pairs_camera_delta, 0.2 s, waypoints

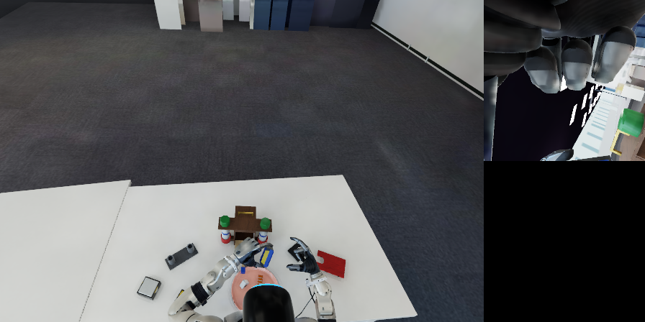R 168 322 903, -98 -17 4, -18 91 -38, 74, tips -22 -49 126, -21 -145 121, -1 -82 78, 13 -84 73, 29 -89 66. L 87 347 946, 89 40 21, 39 -92 8, 66, tips 14 49 136, 13 133 134, 20 80 82, 32 83 75, 44 86 63. Camera 1125, 3 -68 -73

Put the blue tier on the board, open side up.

R: position x=+4 y=-4 z=-4 rotation rx=+0.1 ry=+1.1 rz=+0.8 grip=+2 thumb thumb_x=+0 thumb_y=-1 thumb_z=+0 index index_x=+0 index_y=+0 index_z=+0 middle middle_x=+0 middle_y=+0 middle_z=+0 | L: position x=-11 y=+6 z=+21 rotation rx=+11.2 ry=-7.2 rz=+12.6 grip=-43 thumb thumb_x=+0 thumb_y=+0 thumb_z=+0 ring ring_x=+0 ring_y=+0 ring_z=+0
